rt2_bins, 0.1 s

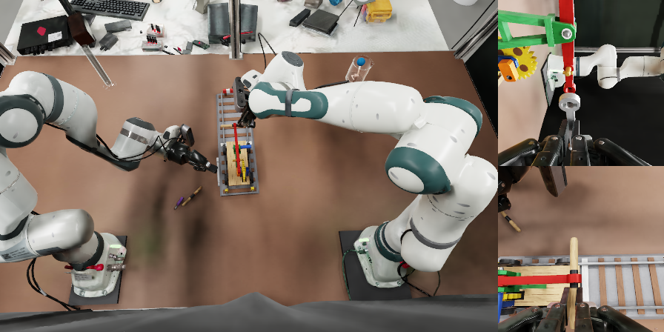R 435 -10 205, -2 42 -91, 100 5 0, 9. L 251 92 196, -45 -89 -1, 1 -2 100, 8. Camera -154 -9 1117, 41 -2 -91, -3 -100 2

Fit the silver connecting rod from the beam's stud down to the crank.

0 128 128 128 128 128 128 255 129 124 127 128 128 128 255
